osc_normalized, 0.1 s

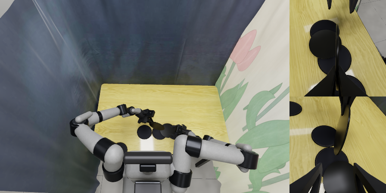R 266 -160 144, 36 82 -45, 93 -29 22, 45. L 323 -32 151, -29 -71 -65, -94 34 5, 3. Camera -124 1 1249, 51 1 -86, 0 -100 -1

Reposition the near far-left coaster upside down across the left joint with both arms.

[-0.018, -0.039, -0.009, -0.113, -0.071, 0.019, -0.09, 0.001, 0.009, -0.019, 0.029, 0.123, 0.119, 1.00]
